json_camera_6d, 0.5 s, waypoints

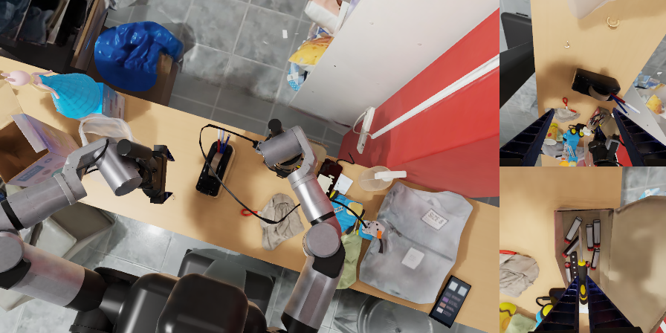R 139 -10 1272, 10 14 98, 40 -91 9, 12. L -228 29 1102, 19 11 97, 4 -99 11, 92. Camera 1338, -2 -11 -99
{"right": {"position": [0.139, -0.010, 1.272], "rotation": [-0.913, -0.380, 0.149, 0.395, -0.914, 0.093], "gripper": 0.012}, "left": {"position": [-0.228, 0.029, 1.102], "rotation": [-0.980, -0.020, 0.196, 0.041, -0.994, 0.105], "gripper": 0.092}}

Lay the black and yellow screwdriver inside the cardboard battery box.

{"right": {"position": [0.139, -0.007, 1.296], "rotation": [-0.913, -0.380, 0.149, 0.395, -0.914, 0.093], "gripper": 0.000}, "left": {"position": [-0.228, 0.029, 1.102], "rotation": [-0.981, -0.020, 0.195, 0.041, -0.994, 0.106], "gripper": 0.093}}
